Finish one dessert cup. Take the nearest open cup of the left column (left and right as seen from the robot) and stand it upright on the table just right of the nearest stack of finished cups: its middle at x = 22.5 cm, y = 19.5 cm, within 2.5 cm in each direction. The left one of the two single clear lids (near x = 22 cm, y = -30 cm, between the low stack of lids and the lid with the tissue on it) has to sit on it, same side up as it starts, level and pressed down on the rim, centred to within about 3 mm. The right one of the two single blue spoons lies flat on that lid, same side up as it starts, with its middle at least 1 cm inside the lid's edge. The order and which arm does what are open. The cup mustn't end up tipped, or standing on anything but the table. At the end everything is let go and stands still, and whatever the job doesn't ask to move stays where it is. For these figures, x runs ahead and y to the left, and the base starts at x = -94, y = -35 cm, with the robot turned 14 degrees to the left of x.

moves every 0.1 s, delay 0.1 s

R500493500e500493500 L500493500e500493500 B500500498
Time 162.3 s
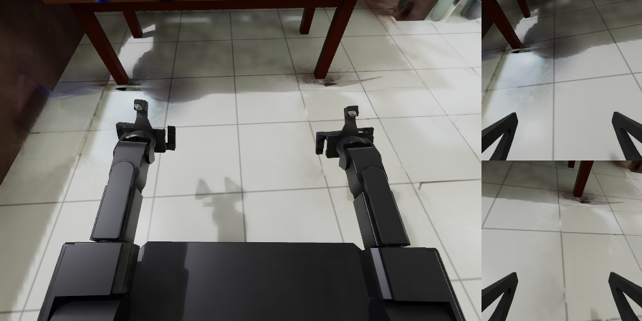C560 R573631351508553584599485500099e580608233 L437628353490552585599515503099e432607235

R504485501e501486501 L502487500e501487500
R503479501e501480501 L502480500e501480500
R503473500e501473500 L501474499e501474500
R503469500e501469500 L501470499e501469499
R503465500e501465500 L501466500e501466500
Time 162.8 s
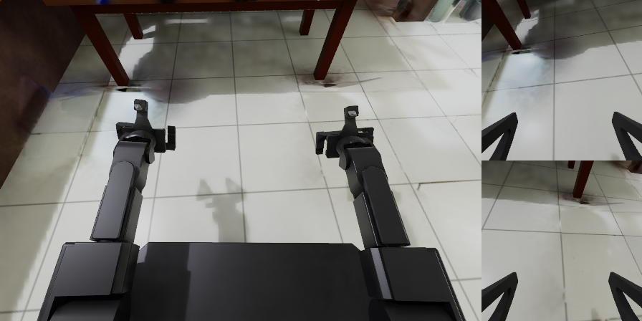C560 R573631351508553584599485500099e580608233 L437628353490552585599515503099e432607235

R502461501e501461500 L502462500e501462500
R502456502e500457500 L501459500e501458499
R501456502e499454500 L501458501e501454499
R502456501e499450499 L502459501e503450499
R503456502e499446499 L503458501e504447499
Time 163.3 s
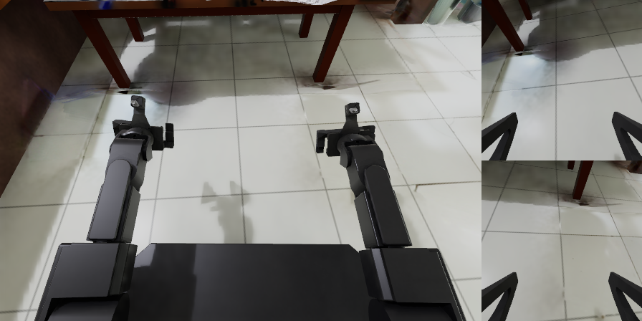C560 R573628350508554584599485500099e580608233 L436625352489553584599515503099e431607235

R504455502e499442499 L504458502e505443499
R504455502e498438499 L503457502e506439499
R503454503e497434499 L503457503e507436499
R503460504e495438499 L503462503e508439499
R503467504e494441499 L503469504e510442499
